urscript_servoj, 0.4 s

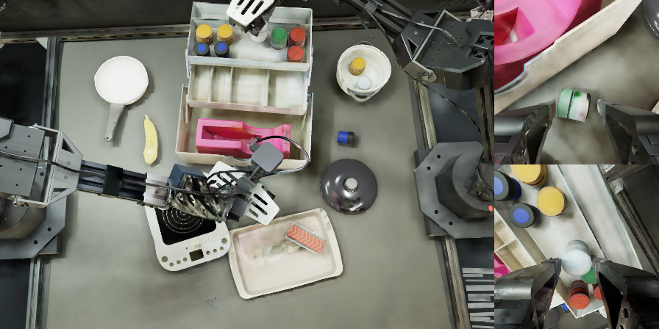R joints -36 34 -42 -1 95 2, 306 -47 199, 3 3 -100, 81 -59 0, 33. L joints -8 28 10 35 42 -77, 25 -25 21, 33 -30 -89, -66 -75 1, 47. Camera -185 -2 943, 27 -1 -96, -4 -100 0
servoj([-0.6332, 0.5921, -0.7321, -0.0260, 1.6644, 0.0294]) # right
rq_move(128) # right
servoj([-0.1310, 0.4908, 0.1670, 0.6051, 0.7360, -1.3487]) # left
rq_move(70) # left

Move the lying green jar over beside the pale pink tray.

servoj([-0.6450, 0.5976, -0.6487, -0.0231, 1.6153, 0.0252]) # right
rq_move(178) # right
servoj([-0.1276, 0.4941, 0.1671, 0.6069, 0.7314, -1.3477]) # left
rq_move(175) # left
